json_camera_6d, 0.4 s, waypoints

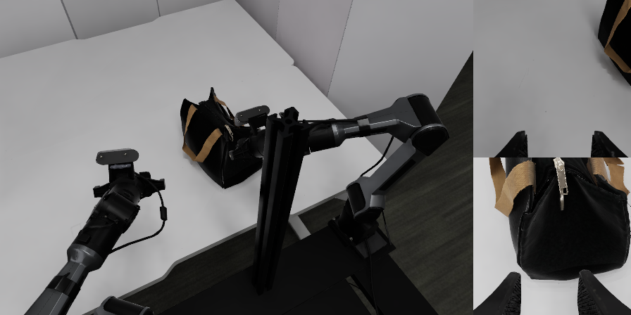R 24 -29 916, -37 1 93, 88 -32 35, 33. L -232 48 821, -12 -20 97, 99 -9 10, 35. Camera 937, 0 -61 -79
{"right": {"position": [0.024, -0.029, 0.916], "rotation": [-0.299, -0.948, -0.113, 0.879, -0.319, 0.354], "gripper": 0.033}, "left": {"position": [-0.232, 0.048, 0.821], "rotation": [-0.070, -0.975, -0.211, 0.991, -0.092, 0.098], "gripper": 0.035}}

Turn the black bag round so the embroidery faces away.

{"right": {"position": [-0.001, -0.027, 0.897], "rotation": [-0.176, -0.967, -0.185, 0.903, -0.233, 0.361], "gripper": 0.034}, "left": {"position": [-0.230, 0.046, 0.820], "rotation": [-0.079, -0.971, -0.226, 0.992, -0.099, 0.080], "gripper": 0.036}}
